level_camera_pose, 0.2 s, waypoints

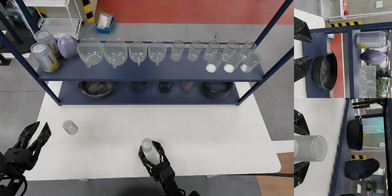R 24 814 214, -44 21 87, 89 0 45, 51. L -382 644 241, 10 26 96, 99 0 -10, 28. Camera 849, 3 87 49, 100 -3 0
R506704303456521587589500545051 L404661310510526596599500490028

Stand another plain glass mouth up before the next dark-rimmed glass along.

R506704303456521587589500545036 L404661310510526596599500490029
